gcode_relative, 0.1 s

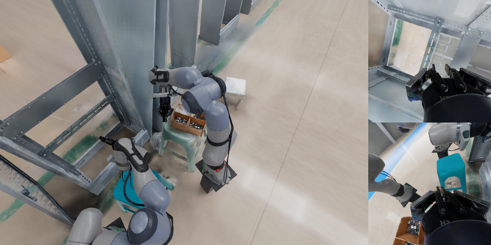R 385 -250 218, -68 49 -55, 73 57 -38, 11. L 495 145 214, 87 47 -17, -1 35 94, 38. Camera -227 20 1208, 44 -31 -84, -58 -82 0

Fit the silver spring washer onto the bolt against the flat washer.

T1 G91 G1 X1.8 Y12.4 Z4.5 A1.1 B2.1 C-0.5 S0.0
T2 G91 G1 X-7.6 Y-12.1 Z2.3 A-0.7 B-0.2 C-1.6 S38.4
